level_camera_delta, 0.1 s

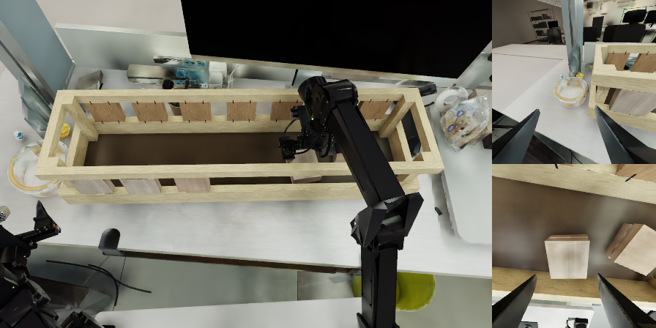R 182 767 422, -1 100 1, 98 1 18, 87. L -460 706 243, -30 25 92, 95 1 31, 86. Camera 892, 3 89 46, 100 -3 0

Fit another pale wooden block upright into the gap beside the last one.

R499523503492501498501 L500500500500500500501
